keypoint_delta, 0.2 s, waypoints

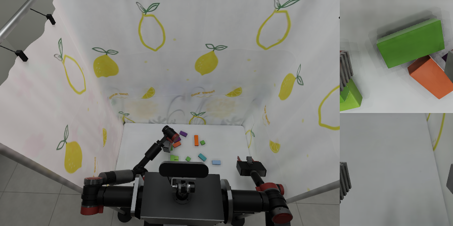R 455 1183 434, 5 63 77, 100 -1 -6, 70. L -25 1289 568, 7 100 6, 26 -7 96, 70. Camera 1337, -2 83 56, 100 2 0

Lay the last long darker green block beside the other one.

R500500500499500500499500500 L496500513492503496524497490
